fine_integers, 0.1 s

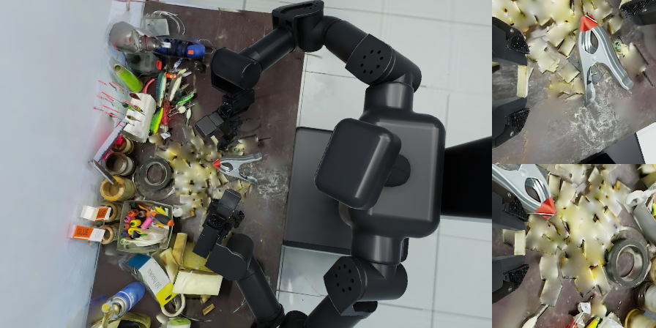R 425 -90 56, 32 35 -88, 73 -69 -1, 33. L 346 134 61, -12 -32 -94, -94 35 0, 43. Camera 276 98 1164, 3 -11 -99, -99 -13 -2
42537,-8961,5601,-26303,-11312,-6603,3299,34596,13365,6103,16275,-23350,2856,4315

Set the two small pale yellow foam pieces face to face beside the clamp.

44768,-7059,5465,-25400,-12921,-6323,2704,36730,12213,6099,15856,-23596,2767,3666
